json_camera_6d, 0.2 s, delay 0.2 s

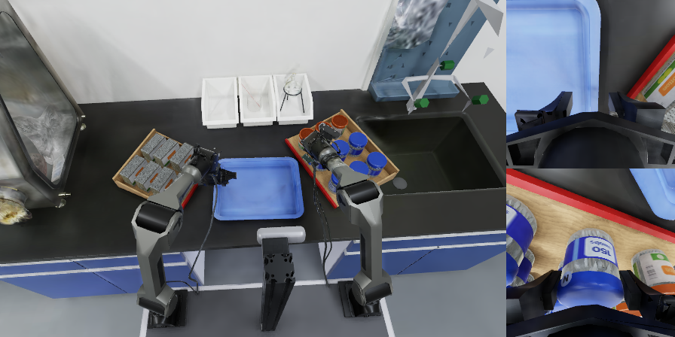R 266 -48 1165, 34 15 93, -75 -54 37, 69. L -136 52 1100, 2 36 93, -100 2 1, 46. Camera 1032, -1 -55 -83
{"right": {"position": [0.266, -0.048, 1.165], "rotation": [-0.560, 0.825, 0.069, -0.754, -0.543, 0.369], "gripper": 0.069}, "left": {"position": [-0.136, 0.052, 1.100], "rotation": [0.018, 0.932, -0.362, -1.000, 0.024, 0.011], "gripper": 0.046}}

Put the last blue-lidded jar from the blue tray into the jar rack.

{"right": {"position": [0.266, -0.043, 1.171], "rotation": [-0.561, 0.826, 0.062, -0.754, -0.540, 0.373], "gripper": 0.081}, "left": {"position": [-0.136, 0.052, 1.100], "rotation": [0.016, 0.932, -0.363, -1.000, 0.022, 0.011], "gripper": 0.045}}
